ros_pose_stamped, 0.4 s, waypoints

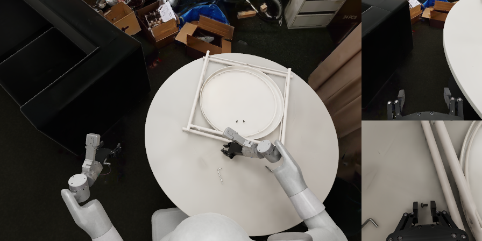R 415 -201 28, 34 48 -81, 82 -58 0, 22. L 457 326 136, 77 -23 -59, -26 -97 4, 71. Camera 128 49 1113, 39 -4 -92, -11 -99 0
right_pose: {position: {x: 0.4146, y: -0.2011, z: 0.0278}, orientation: {x: -0.844, y: -0.436, z: -0.275, w: 0.145}}
right_gripper: {position: 0.0219}
left_pose: {position: {x: 0.4574, y: 0.3264, z: 0.1359}, orientation: {x: 0.886, y: -0.109, z: 0.444, w: 0.074}}
left_gripper: {position: 0.0706}

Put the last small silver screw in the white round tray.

right_pose: {position: {x: 0.4178, y: -0.1976, z: 0.0166}, orientation: {x: -0.844, y: -0.436, z: -0.275, w: 0.145}}
right_gripper: {position: 0.0221}
